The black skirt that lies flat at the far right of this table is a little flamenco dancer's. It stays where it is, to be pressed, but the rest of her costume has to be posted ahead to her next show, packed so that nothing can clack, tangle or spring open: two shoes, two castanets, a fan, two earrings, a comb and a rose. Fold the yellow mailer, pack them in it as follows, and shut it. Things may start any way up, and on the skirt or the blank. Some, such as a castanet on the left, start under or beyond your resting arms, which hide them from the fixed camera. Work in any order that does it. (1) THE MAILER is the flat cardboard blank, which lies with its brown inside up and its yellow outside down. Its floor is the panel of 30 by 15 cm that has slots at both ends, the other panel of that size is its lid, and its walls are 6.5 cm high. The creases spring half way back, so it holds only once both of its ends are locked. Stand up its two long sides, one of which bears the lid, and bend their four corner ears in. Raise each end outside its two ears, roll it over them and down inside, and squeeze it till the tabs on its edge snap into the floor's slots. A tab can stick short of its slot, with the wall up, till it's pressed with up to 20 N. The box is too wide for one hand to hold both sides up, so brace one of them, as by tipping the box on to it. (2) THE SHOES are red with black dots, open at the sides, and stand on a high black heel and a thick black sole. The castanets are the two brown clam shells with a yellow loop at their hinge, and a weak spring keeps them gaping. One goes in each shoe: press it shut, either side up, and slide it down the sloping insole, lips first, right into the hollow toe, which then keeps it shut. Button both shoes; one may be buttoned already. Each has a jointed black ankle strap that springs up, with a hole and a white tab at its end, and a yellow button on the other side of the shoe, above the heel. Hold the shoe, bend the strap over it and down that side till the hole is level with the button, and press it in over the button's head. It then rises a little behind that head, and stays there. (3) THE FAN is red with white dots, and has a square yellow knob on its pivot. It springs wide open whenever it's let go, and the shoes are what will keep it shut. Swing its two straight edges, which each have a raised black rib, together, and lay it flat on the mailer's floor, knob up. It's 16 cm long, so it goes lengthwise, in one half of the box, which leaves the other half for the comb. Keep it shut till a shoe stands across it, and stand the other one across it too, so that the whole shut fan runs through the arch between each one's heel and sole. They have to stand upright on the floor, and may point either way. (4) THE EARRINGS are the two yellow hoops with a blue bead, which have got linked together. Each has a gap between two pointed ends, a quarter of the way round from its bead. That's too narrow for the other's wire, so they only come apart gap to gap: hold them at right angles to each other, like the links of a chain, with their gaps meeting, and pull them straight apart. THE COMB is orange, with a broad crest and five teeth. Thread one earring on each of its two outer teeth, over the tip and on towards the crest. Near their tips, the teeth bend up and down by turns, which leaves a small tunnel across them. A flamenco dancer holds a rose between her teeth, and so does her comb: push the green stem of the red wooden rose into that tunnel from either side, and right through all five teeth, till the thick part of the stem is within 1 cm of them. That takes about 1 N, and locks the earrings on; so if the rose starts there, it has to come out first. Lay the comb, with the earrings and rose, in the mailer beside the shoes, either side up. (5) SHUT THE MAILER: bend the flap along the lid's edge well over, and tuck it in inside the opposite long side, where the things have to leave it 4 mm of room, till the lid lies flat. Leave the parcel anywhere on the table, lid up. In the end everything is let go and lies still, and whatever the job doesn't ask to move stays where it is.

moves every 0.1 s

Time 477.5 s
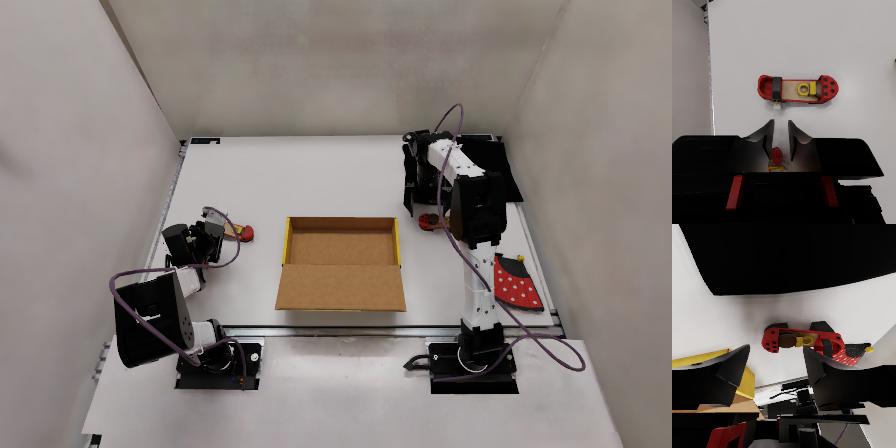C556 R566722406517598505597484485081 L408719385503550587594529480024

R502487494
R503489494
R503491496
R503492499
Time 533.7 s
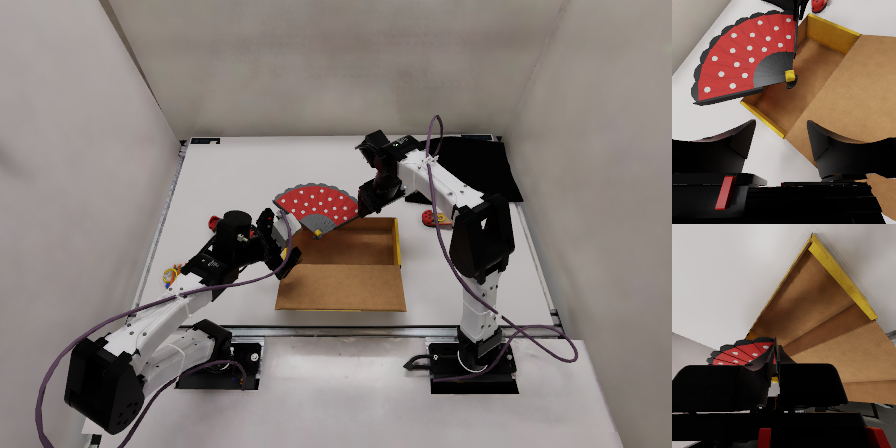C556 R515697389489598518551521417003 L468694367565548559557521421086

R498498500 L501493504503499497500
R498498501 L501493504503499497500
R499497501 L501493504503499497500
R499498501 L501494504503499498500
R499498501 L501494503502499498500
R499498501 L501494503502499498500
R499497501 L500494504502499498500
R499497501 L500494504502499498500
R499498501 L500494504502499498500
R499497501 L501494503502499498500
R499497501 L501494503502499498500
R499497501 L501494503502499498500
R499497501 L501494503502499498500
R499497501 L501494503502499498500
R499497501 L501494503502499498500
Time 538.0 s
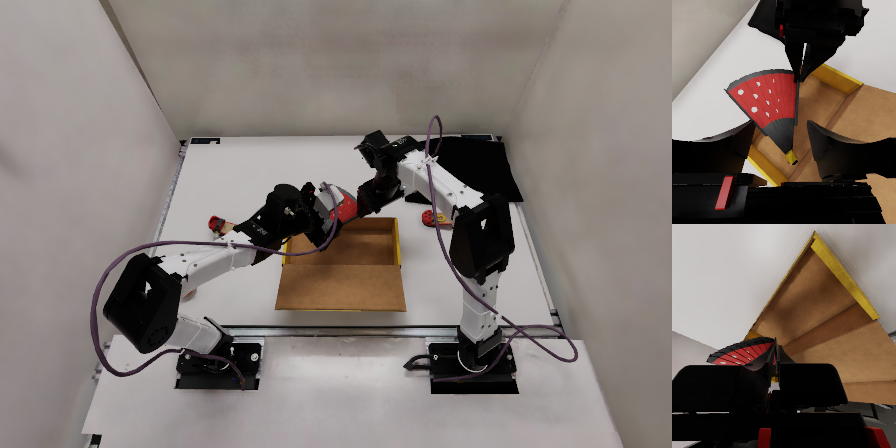C556 R515697389488598518552522417003 L492692385567544560557521421084

L505507492499500500489
L504508491499500501460
L503510490498500501464
L501510491498500501475
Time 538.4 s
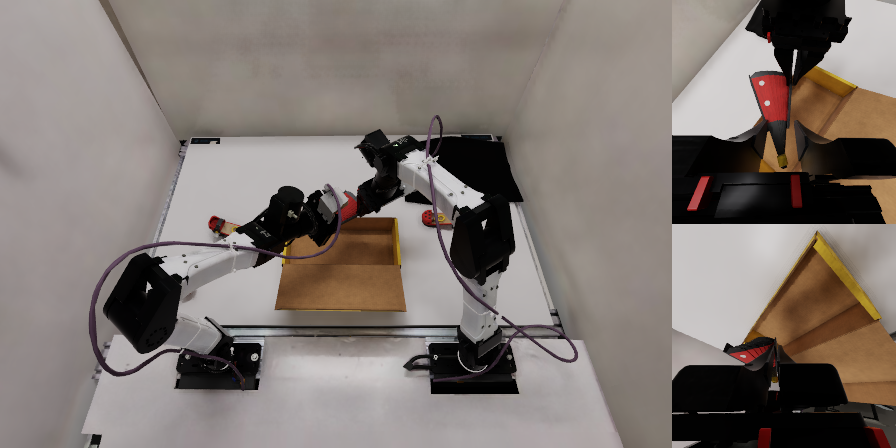C556 R515697390488597519552523418003 L495691383568543560557521420043

R501502499 L498510494
R501502499 L497510495
R501501499 L497511495
R501501499 L497510495
R501501499 L497510495
R501501499 L497510495
R501502499 L497510495
R501501499 L497510495
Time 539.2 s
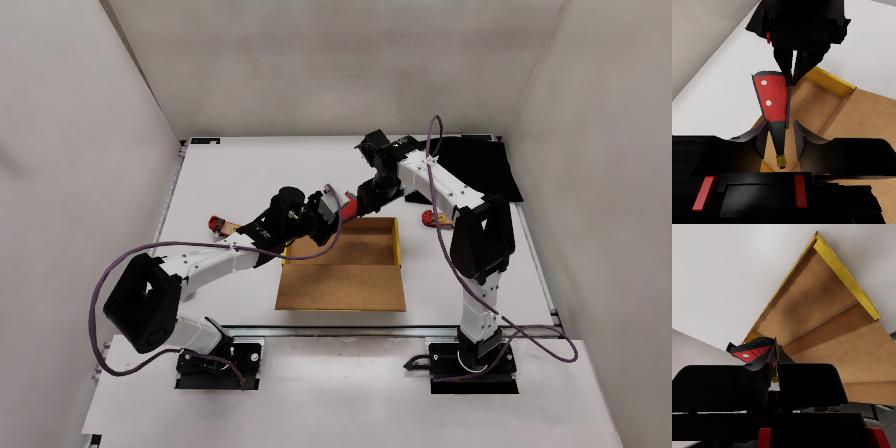C556 R515697390488597519552523418003 L495691383568543560557520421041

R501501499 L497510495
R501501499 L497509495
L498506496
L499502498
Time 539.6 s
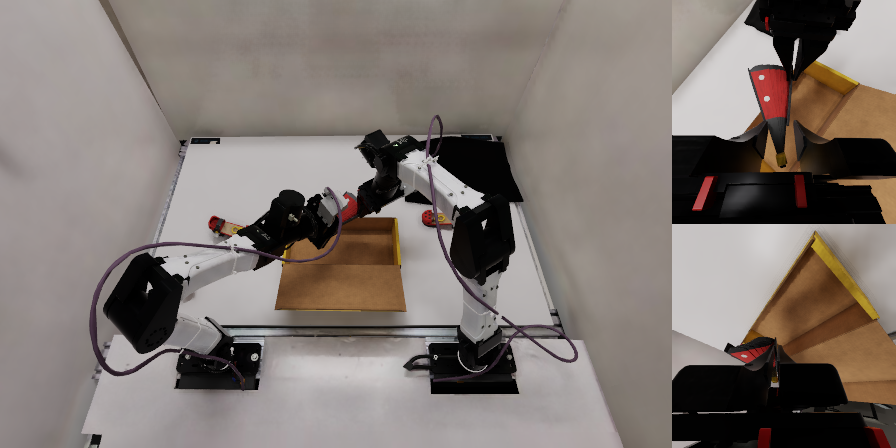C556 R515697389488597519552522417003 L494694383567544560558520421041

hold
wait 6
L500500499500501501495
L500500499500501501495
L500500499500500501494
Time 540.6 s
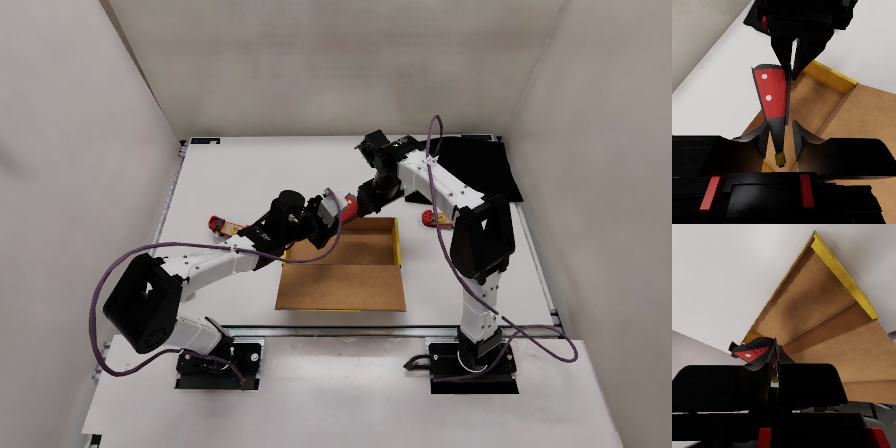C556 R515697389488598519552522417003 L494694382567544559557520420037

L499500500500500500494
L499500500500500500495
L498500501500499500494
L499500501500499501494
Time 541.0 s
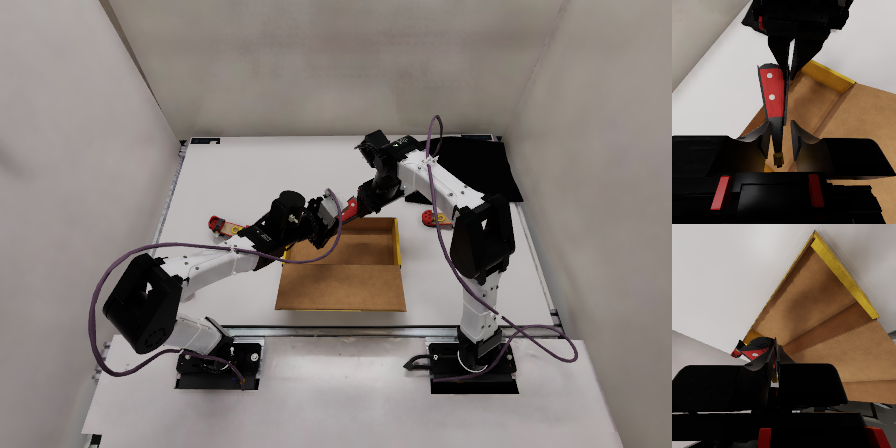C556 R515697389488598519552522417003 L494694381568545559557520420032

L499500501500499501494
L498500502501499501494
L498499502501499501494
L498499503500499501495
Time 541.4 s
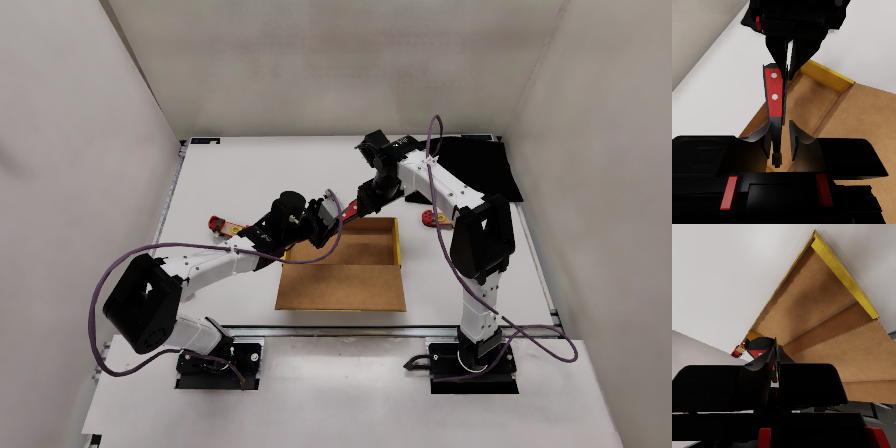C556 R515697389488597519552522417003 L495694381568545558556520420027

L498500503500499500495
L498499503500499500507
L498500502
L498500502
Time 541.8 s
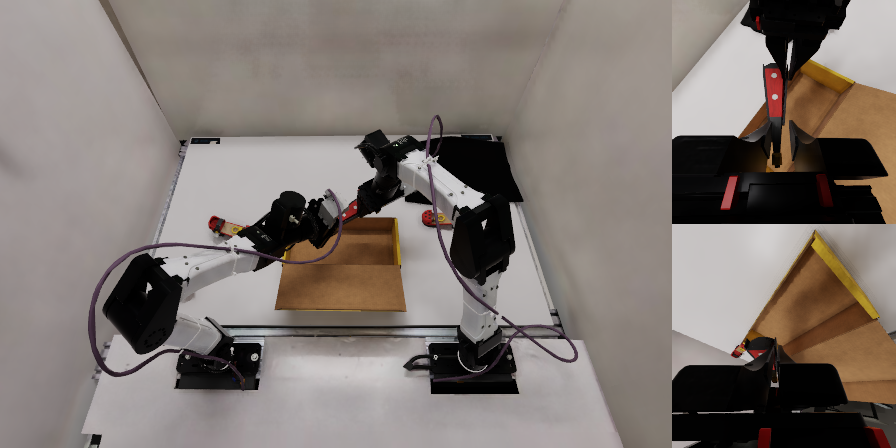C556 R515697389488597519552522417003 L495694381568545558556520420027

L498499502
L498500503
L498500502
L498500502
L498500503
L498500503
L498500502
L498500503
L498500503
L498500503
R500501500500500500514 L498500502
R500501500500500500507 L498500502
R500501500500500500506 L498500502
R499501502
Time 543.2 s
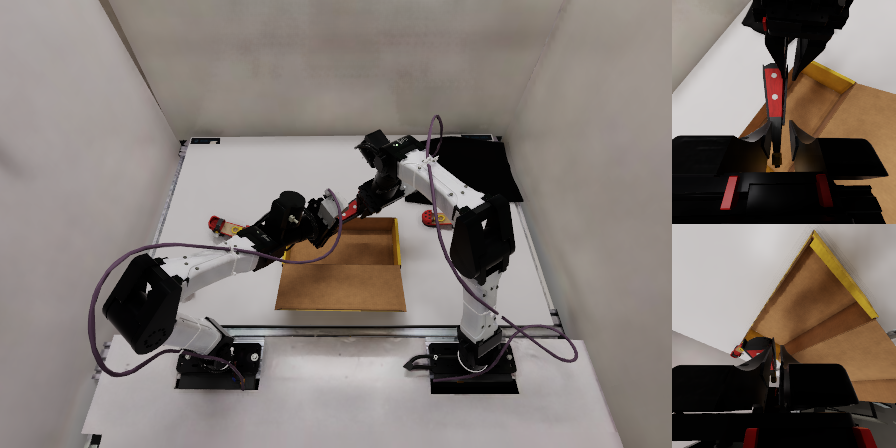C556 R515697389488598518552522417009 L495694381568544559557520420027

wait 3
R507500507500503500500
R515499512501505500500
R521495515501507501500
R525493517502508501500
R526492517503508500500
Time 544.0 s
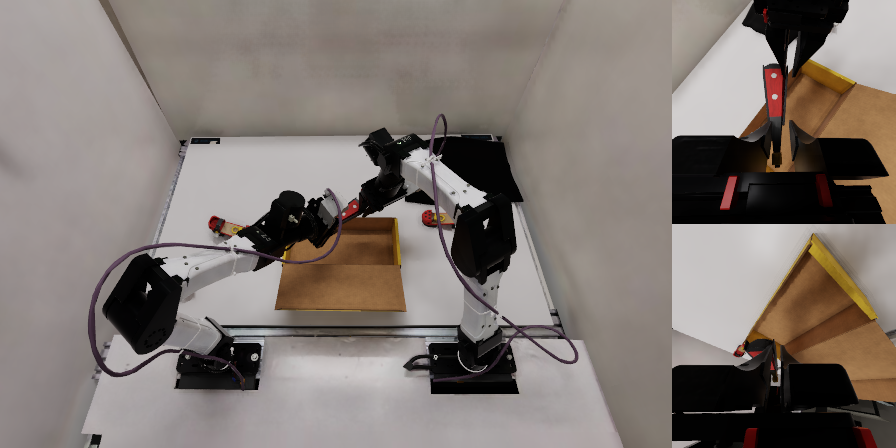C556 R516696390486598517550522416009 L494694382568544559557520420027

R526481514506508501500
R524470509509507502500
R519470506509505501500
R514473502507504501500 L500500501501500501507
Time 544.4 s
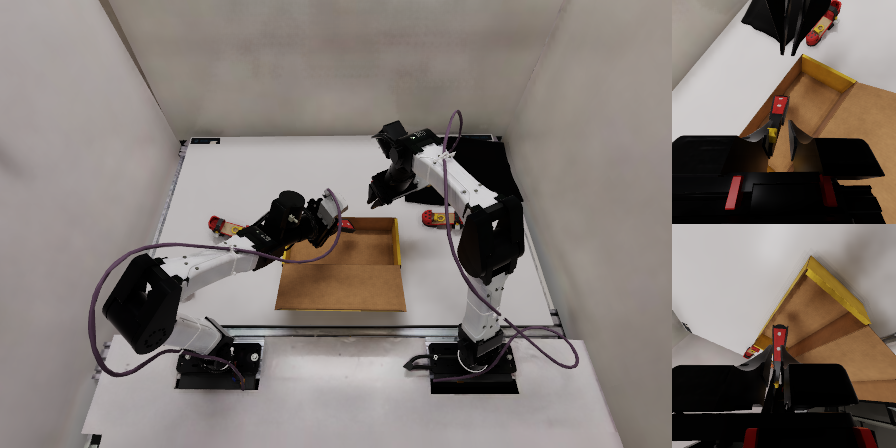C556 R522692394486596523544527414009 L494694381567545559557520420024

R508483498504502500500
R505491498 L501498501
R505493498 L501499501501500500507
R505493498
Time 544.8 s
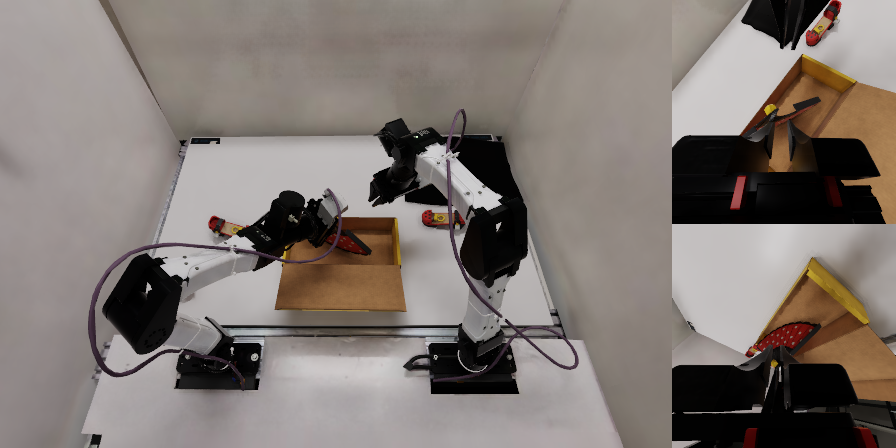C556 R523691394486596525544528415009 L494694381567545559557520420021

R505493498
R505493498 L501499501501500500507
R505493498
R505493498
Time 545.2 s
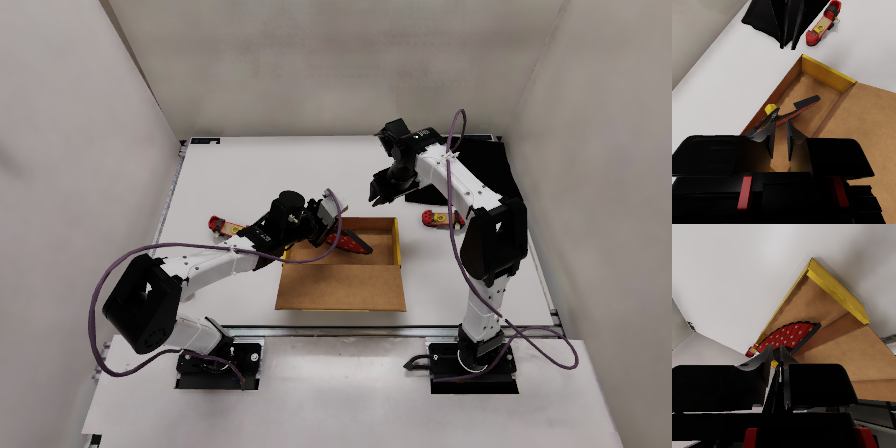C556 R523691394487596525544528415009 L494694381567545559557520420018

R505493497 L501499501501500500507
R504493497
R504494497
R503496497 L501499501501500500507
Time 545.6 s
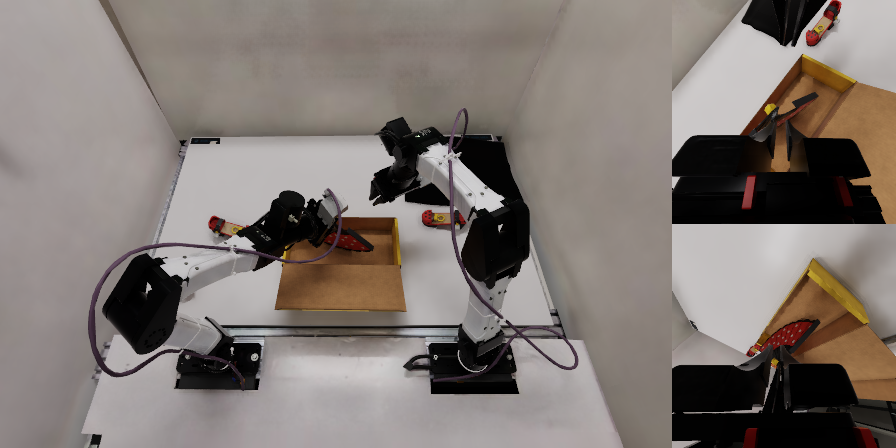C556 R523689394487596526544530415009 L494694381567545559557520420015

R503498498
R503498498
R503498498 L501499500501500500507
R503498498
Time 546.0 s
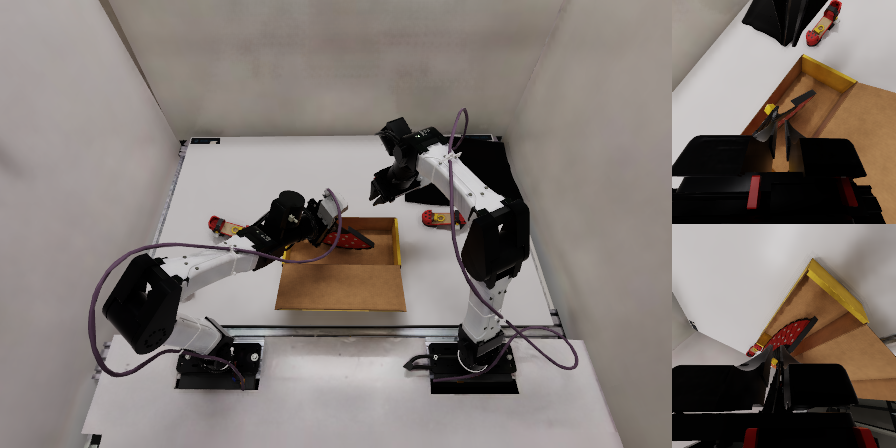C556 R523689394487596526544529415009 L494694382567545559557520420013

R503498498
R503498498 L501499500500500500507
R502498498
R502498498
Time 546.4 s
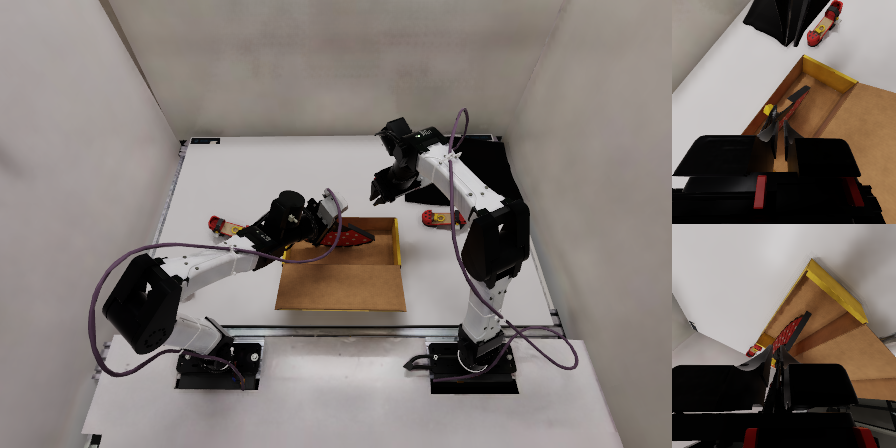C556 R523689394487596526544529415009 L494694382567545559557520420009

R502498498 L501499500500500500507
R502498498
R502498499
R502499499 L501499500500500500507
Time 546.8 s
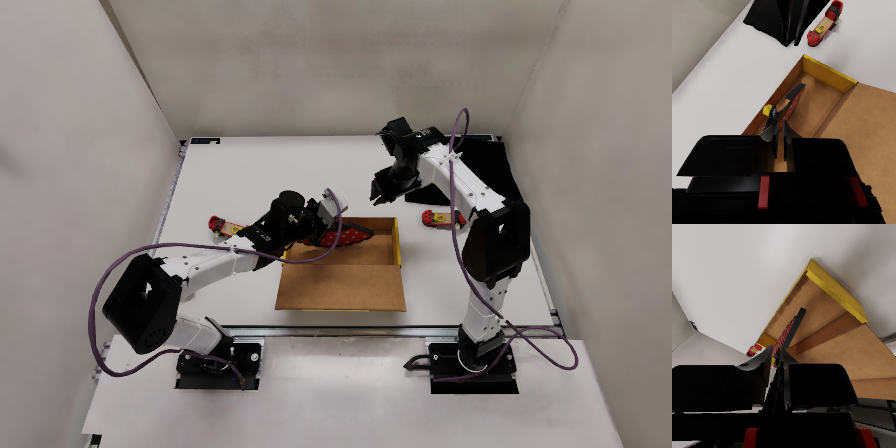C556 R523689394487596526543529415009 L494694382567545560557521421006

hold
hold
L501500500500500500507
hold
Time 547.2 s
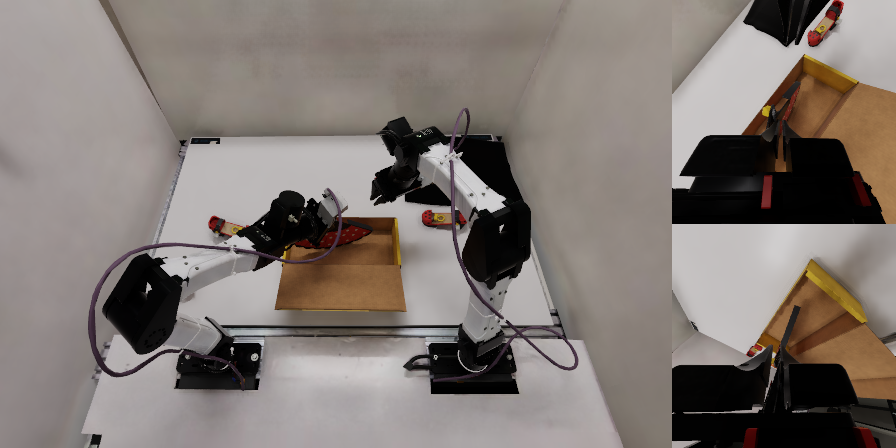C556 R524689394487596526543529415009 L494694382567545560557521421005

L501499500500501500490
hold
hold
hold
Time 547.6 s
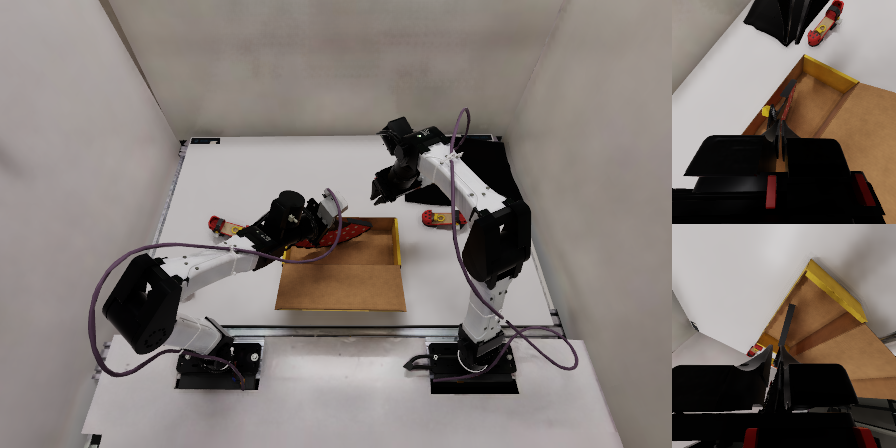C556 R524689394487596526543529415009 L494694382567545560557521421002

hold
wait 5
R497510498495501506506
R494520498490502511506
R490528498485503516511
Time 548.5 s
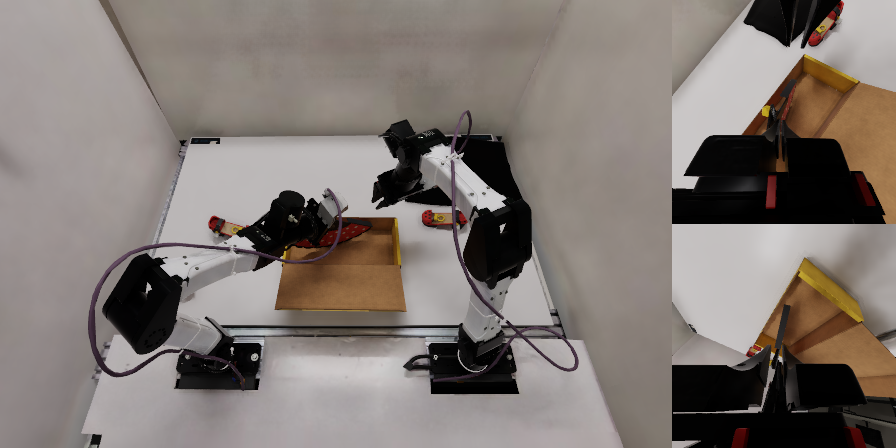C556 R525691393485596521540526412015 L494694382567545560557521421002

R483530501484503520508
R479532502483502521512
R477535501483502520508
R479530500485501518505
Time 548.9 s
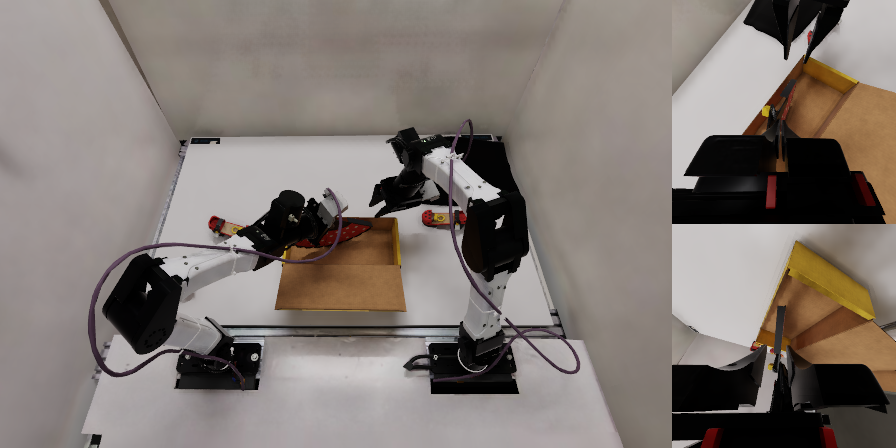C556 R524699392471595508532518407028 L494694382567545560557521421002

R480523500489500514500
R482518501493499510500
R484516502495498507500
R486518501495498505500
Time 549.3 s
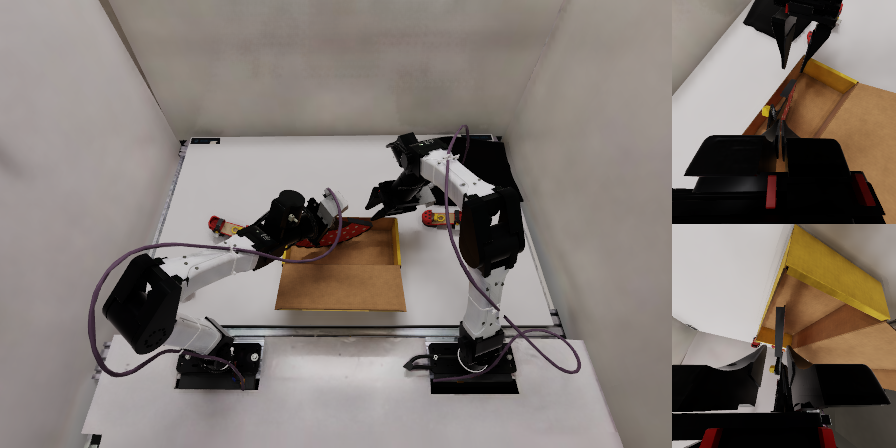C556 R521702393465594504531516406028 L494694382567545559557521420002

R486519500494498503500
R486520499494498503500
R487518499494498503500
R487514499495498503500
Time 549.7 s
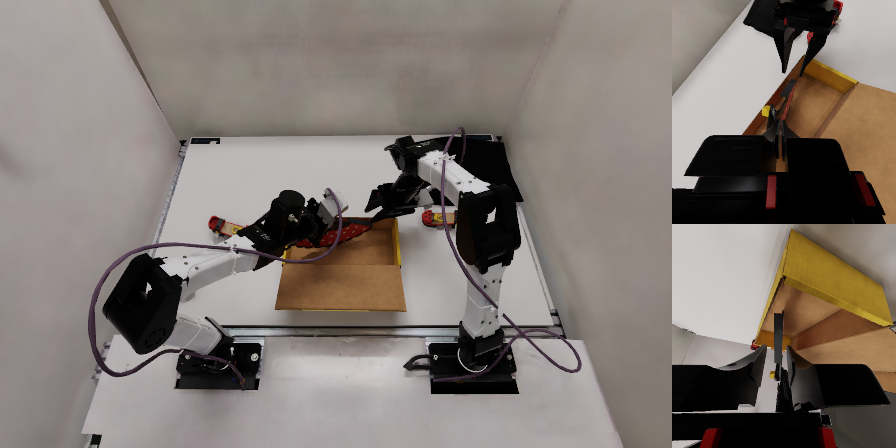C556 R521705393465594501531512406028 L494694382567545559557521420002

R488511499496498503500
R488508499497498504500
R488507500497498504500
R488507499497498504500
R488507500497498504500
R488507500497498503500
R488507500498498503500
R488507500498498503500
R488507500498498503500
R488507500497498503500
R488508500497498503500
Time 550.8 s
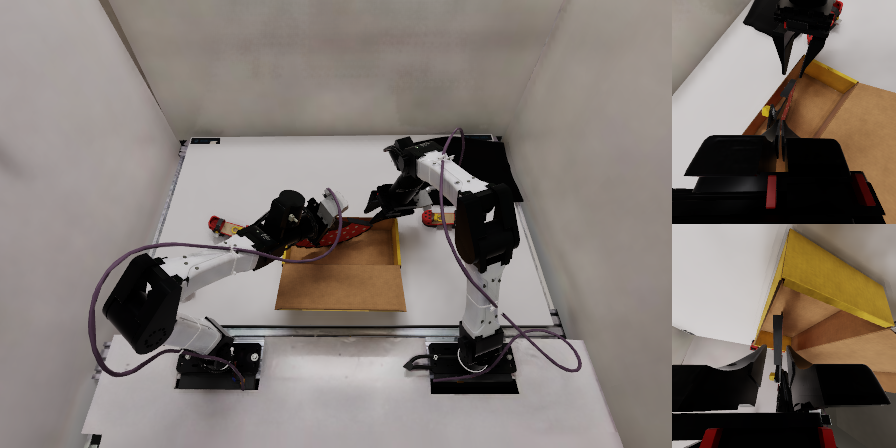C556 R521706393465594500531512406028 L494694382567545559557521420002

R489507500498498503500
R490503501499498503500
R491501501499498503500
R491501501499498503500
R491501501499498503500
R491501501499498503500
R491501501499498503500
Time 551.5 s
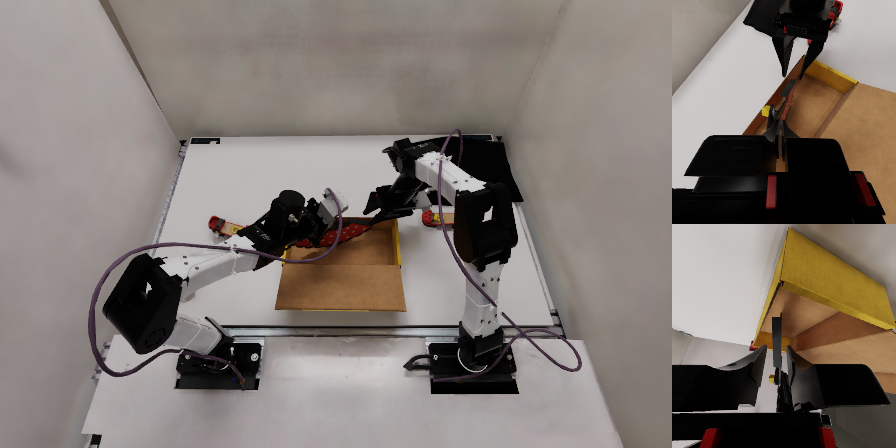C556 R520707393465594499531511406028 L494694382567545559557521420002

R491502501499498503500
R492502500499499503500
R495501499
R497500500
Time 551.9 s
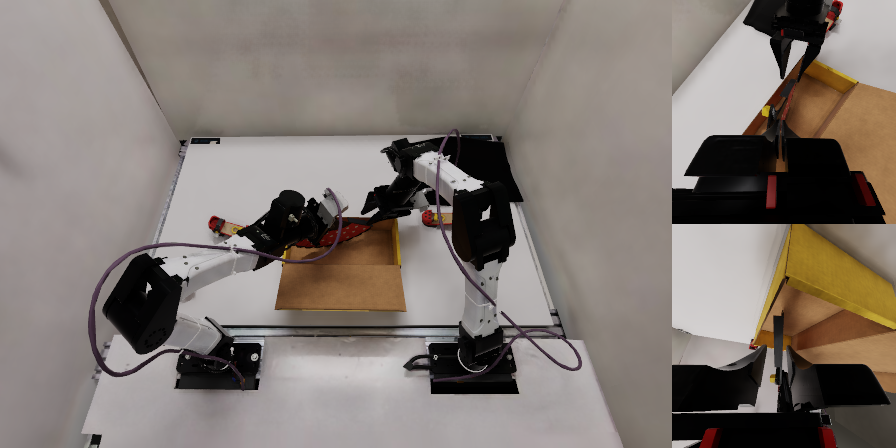C556 R518708393463593498532511406028 L494694382567545559557521420002

R498501500
R498501500
R498501500
R498501500
R498501500
R498501500
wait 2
R499502499
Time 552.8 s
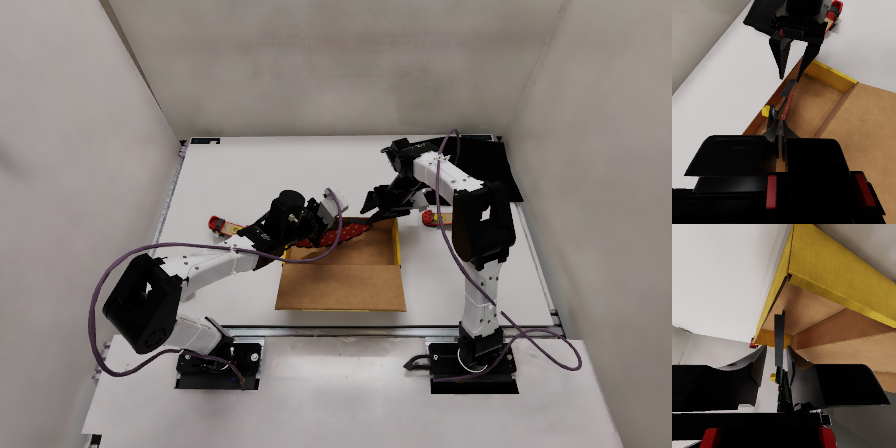C556 R518707393462592498531511406028 L494694382567545559557521420002

R500502499
R500502499
R500502499
R500502499
R500502499
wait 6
R500504499499499499500
R499507499499498499500
R498510499499497499500
R497509499499497499500
R498506500
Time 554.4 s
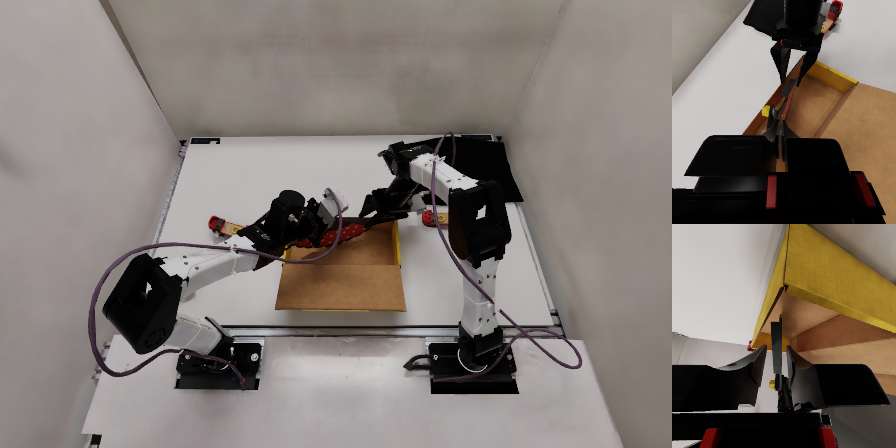C556 R517711392463593495532508406028 L494694382567545559557521420002

R497505501500497499500
R497504502
R497504502
R499501502
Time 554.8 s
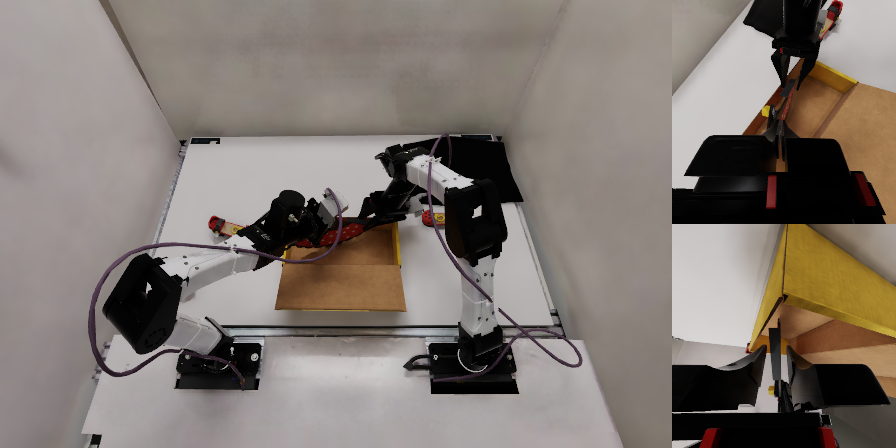C556 R516713392464593493533506406028 L494694382567545559557521420002

R500498503
R500497503
R501497502
R501497502
R501497502
R501497502
R501497502
R501497502
R501497502
R501497502
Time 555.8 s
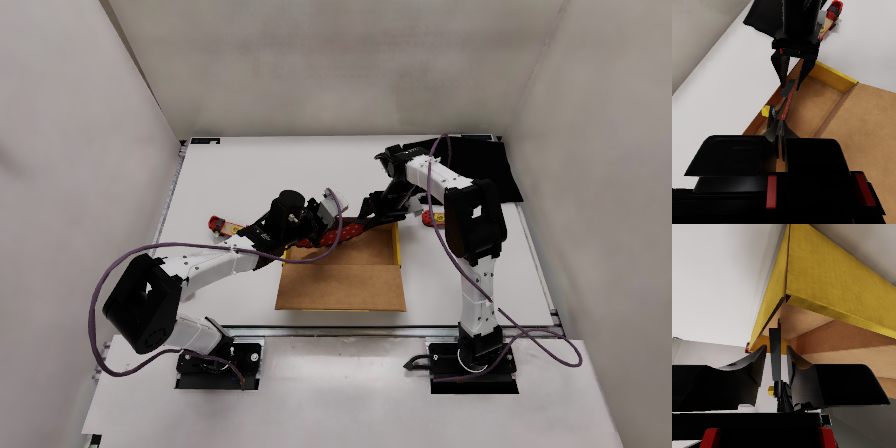C556 R516713392463593493534506406028 L494694382567545559557521420002

R500497502
R500498502
R501498502
hold
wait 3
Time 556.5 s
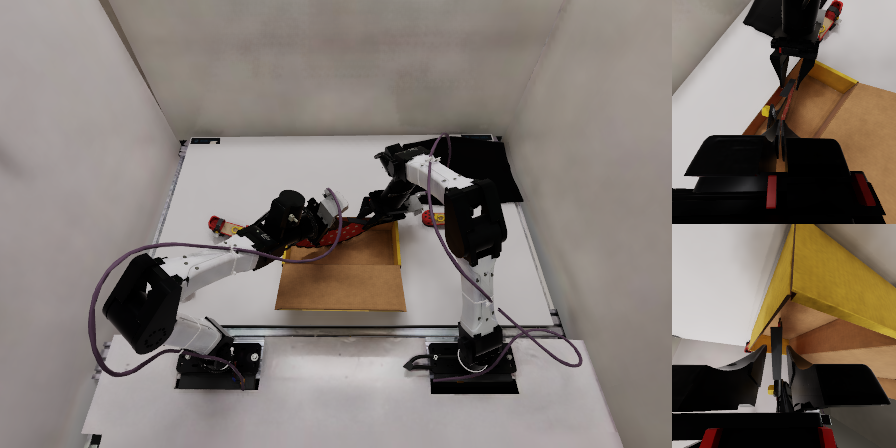C556 R516713392463593494535508407028 L494694382567545559557521420002

R501499501500500499472
R501500501500500499472
R501500500499500499482
R501501499499501500486
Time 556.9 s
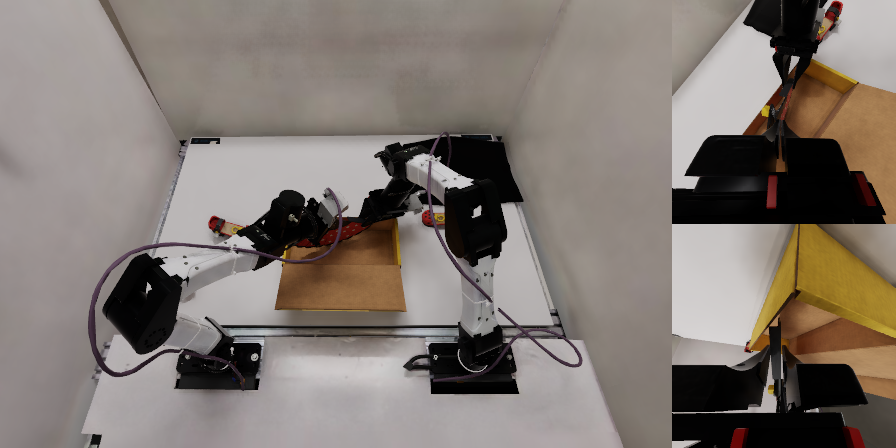C556 R516713393463593494536508407015 L494694382567545559557521420002

R501501499499501500486
R501502499498501500486
R501501499
R501501499
R501502499
R501501499
R501501499
R501502499
R501501499
R501501499
R501502499
R501502499
R501502499
R501502499
R501501499
R500502498 L500501499499500500514
R500501498 L500501499500500500509
R500501498 L500501499500500500507
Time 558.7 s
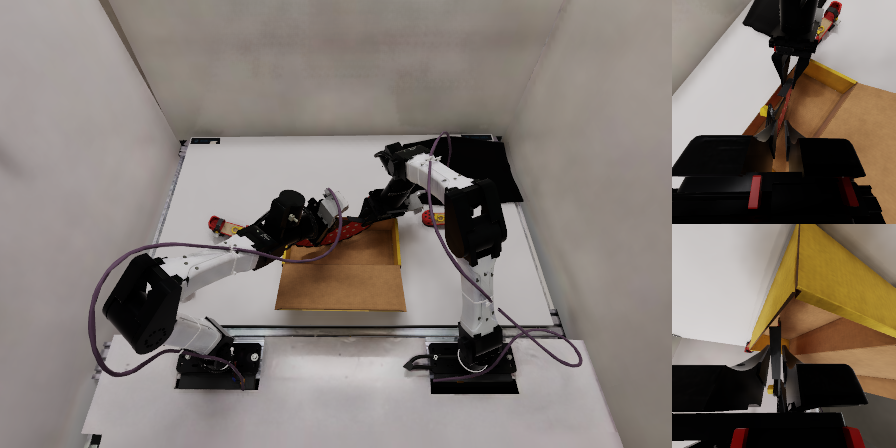C556 R516712393464593494536508407015 L494694382567545559557521420011

R501501498
R500501498
R500501498
R500501498
L492496494501498498500
L484492487503498497500
L487491472504502496500
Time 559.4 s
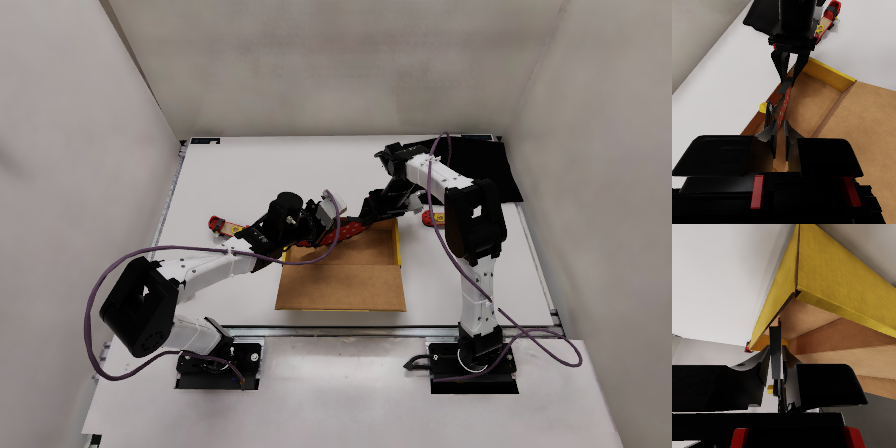C556 R516712393464593494536508407015 L492693380567544560557521420011

L494490460504506496500
R501491499 L504493455504510496500
R502480499 L509499452503512497500
R502480499 L505505465501508499500
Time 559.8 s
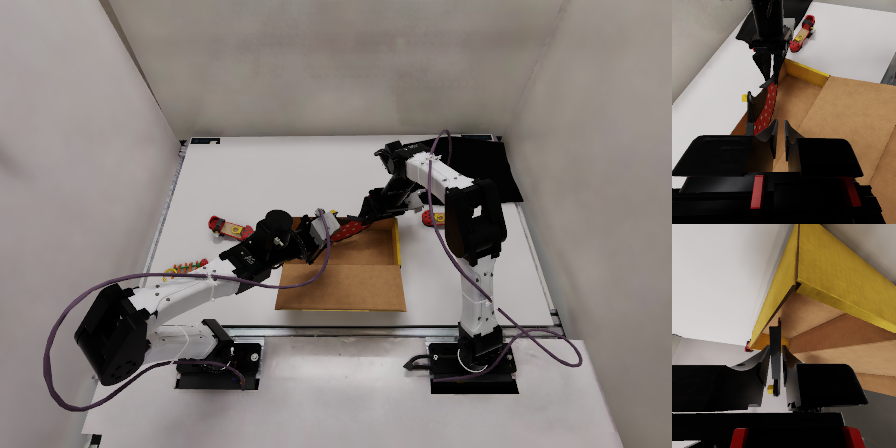C556 R516710393464593494536508407015 L493690367575537555550523416011

R504470498 L502506480500504499500
R507464496 L499504494
R510453497 L497506498
R512446498 L497506499
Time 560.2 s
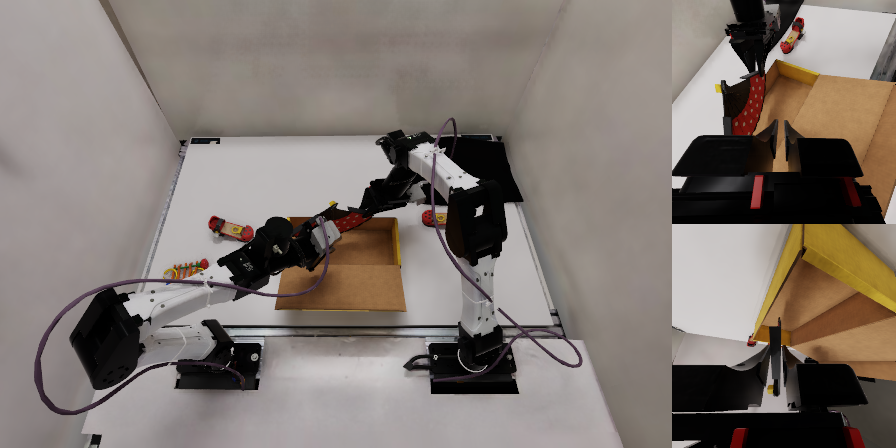C556 R516701394464593495535508407015 L494690364577537552547523415011

R511457495 L497505499
R509468495505499500490 L497505499
R507479495510498500490 L497505499
R505481500518497500490 L497505499
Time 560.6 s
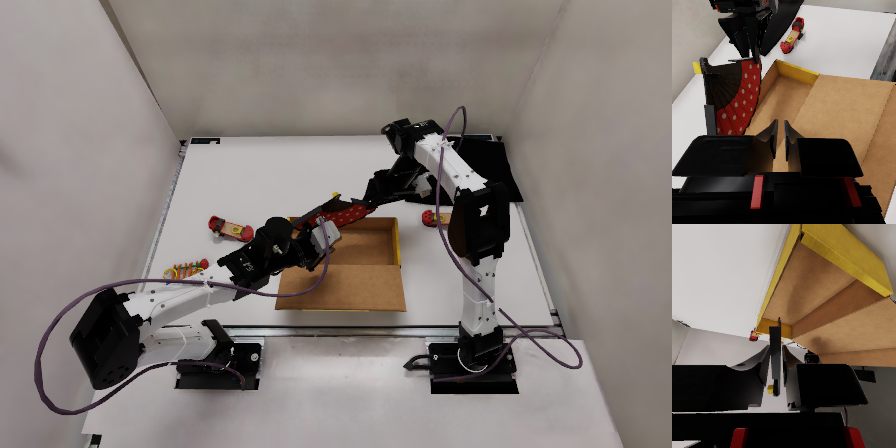C556 R519694394464593496535509407015 L494690364577537552547523415011

R504479504526497500490 L497505499
R502478512532498501490 L497505499
R499481518535498502490 L497505499
R496483522536498502490 L497504499
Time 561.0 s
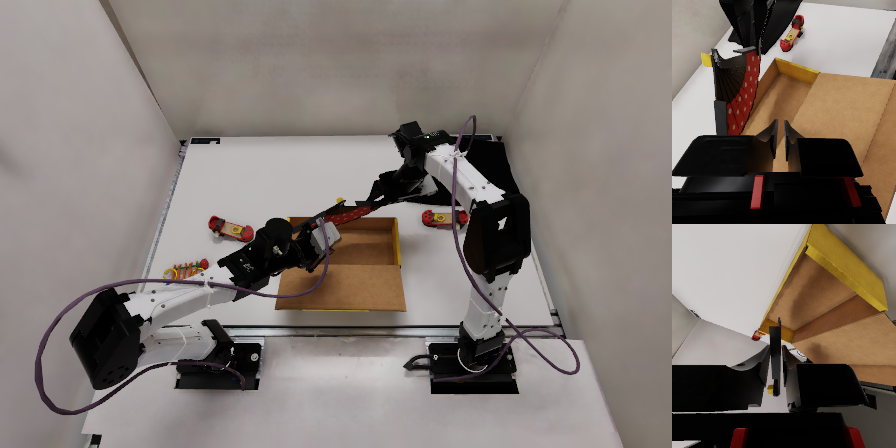C556 R521692393465592515536528411015 L494691363577538552547523415011

R494484525536498502490 L498501500
R494483526536499502490 L499498500
R494480527536500503490 L499497501
R494478528537501503490 L499497501
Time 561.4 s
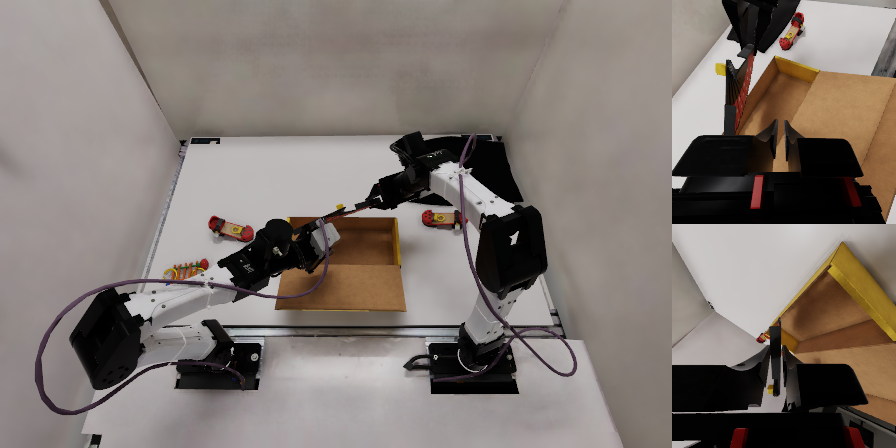C556 R521693396464587533537546419015 L494692363577538552547523415011

R494475528537502503490 L499498500
R494474529537503504490 L499498500
R494472529536503504490 L499498501
R495470529536504505490 L494497505496497497510
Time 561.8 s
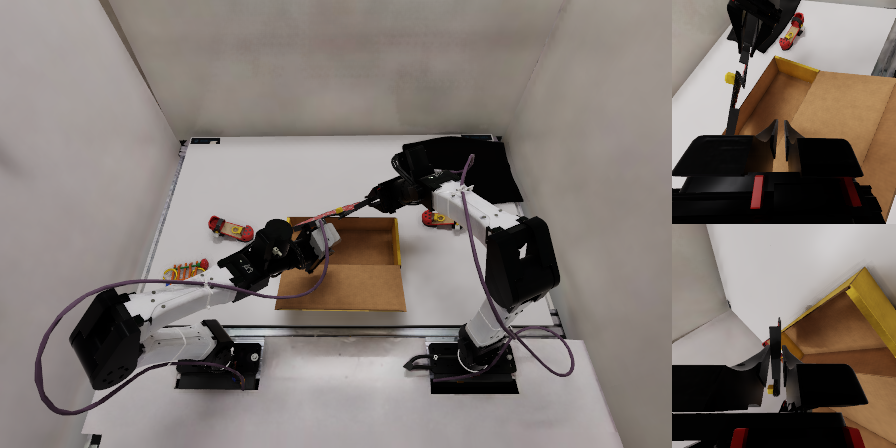C556 R520695400464575555535565433015 L494692363577538552547522415012

R495469529536504505490 L488498510493495495510
R495467528535505505490 L483497514489493494519
R496464527535505506490 L482497514487493493513
R496462527535506506490 L484498511486494492520
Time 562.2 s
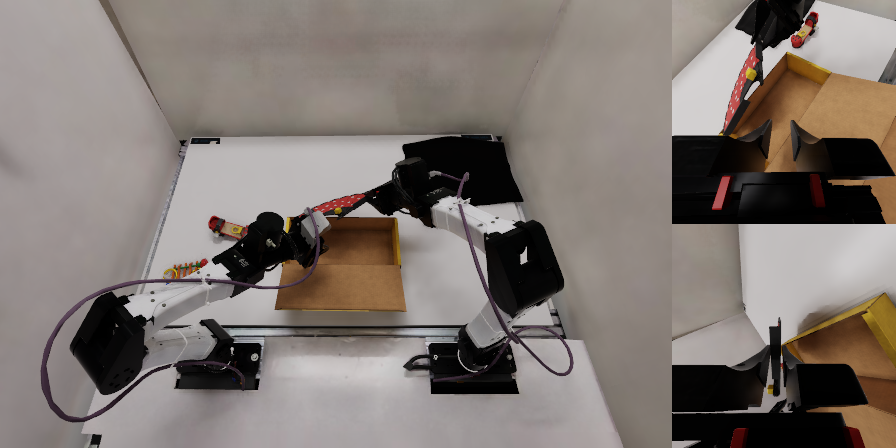C556 R520696404466562570532578446015 L488692368573538556556513418033

R497461525535507507490 L486496510485494491512
R496459524534507507490 L487494510485494491520
R497458524534507508490 L487493510485494491513
R497459524533508508490 L488492511485495491520
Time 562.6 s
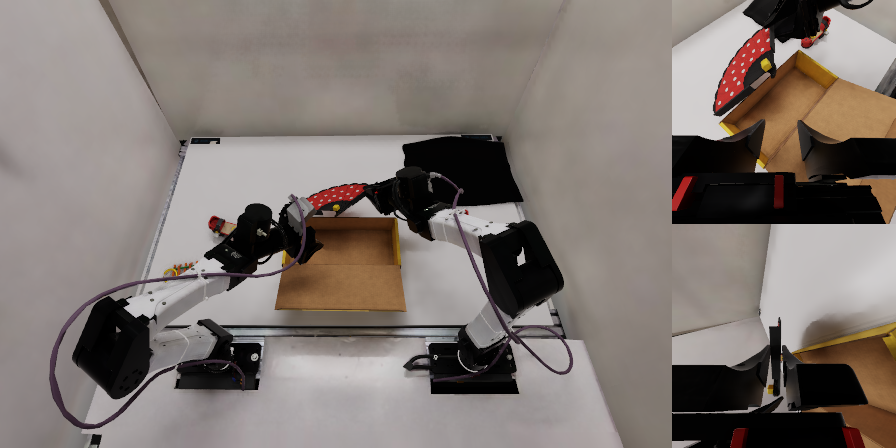C556 R519694409467545583528589463015 L482692372571540559564499423056

R499463523531509508490 L487494512484495490512
R495476513522504506490 L487496512483495490520
R493485504513499504490 L487496511482494490512
R494483501510498503490 L492495511484495490517
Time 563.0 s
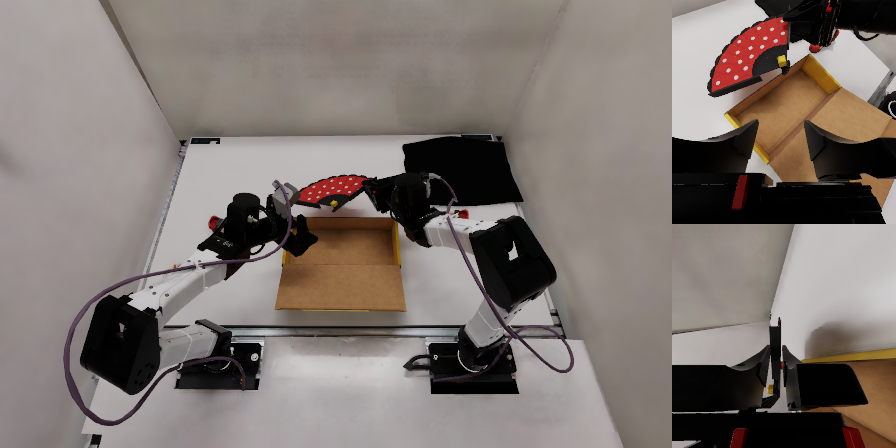C556 R518693412469535588524593472015 L476692377569542560570483431078

R495482500509499503490 L496494513485496491510
R496483501509499503490 L504495512489499493507
R496483501508499503490 L509495511492500495500
R496484501508499503490 L511494509495502497500
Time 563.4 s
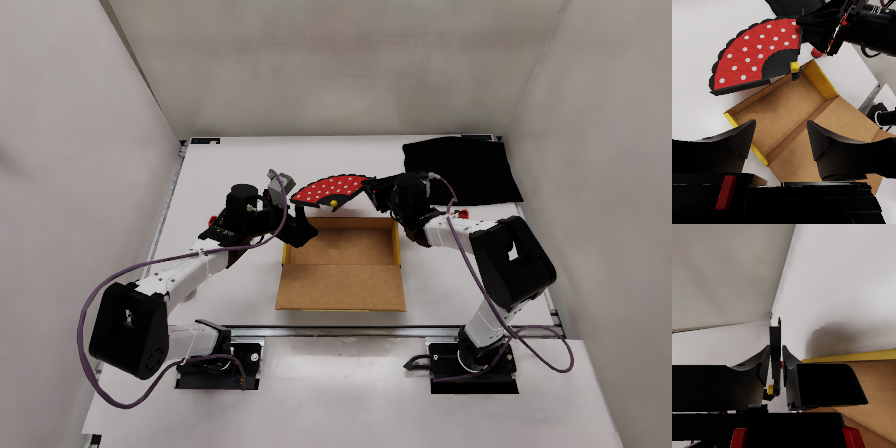C556 R518693412468534589524593473015 L476693381568544558572473436086

R497484501508499502490 L511492508498502498500
R497484501508499502490 L511490509
R497484501508500502490 L511490508
R497484501508500503490 L512490509
